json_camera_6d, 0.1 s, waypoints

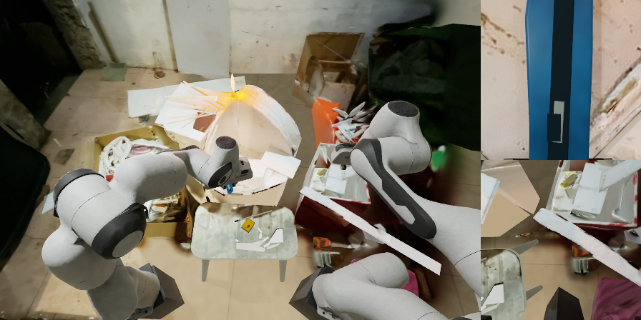R 393 26 860, -1 54 84, 100 8 -5, 78. L -49 108 1084, 0 59 81, 96 -23 18, 28. Camera 1154, 1 -53 -85
{"right": {"position": [0.393, 0.026, 0.860], "rotation": [0.096, -0.837, 0.538, 0.995, 0.084, -0.046], "gripper": 0.078}, "left": {"position": [-0.049, 0.108, 1.084], "rotation": [-0.294, -0.770, 0.566, 0.956, -0.235, 0.176], "gripper": 0.028}}

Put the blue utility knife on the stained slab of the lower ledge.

{"right": {"position": [0.393, 0.026, 0.861], "rotation": [0.092, -0.840, 0.535, 0.996, 0.082, -0.043], "gripper": 0.078}, "left": {"position": [-0.045, 0.106, 1.089], "rotation": [-0.294, -0.768, 0.569, 0.956, -0.243, 0.165], "gripper": 0.024}}
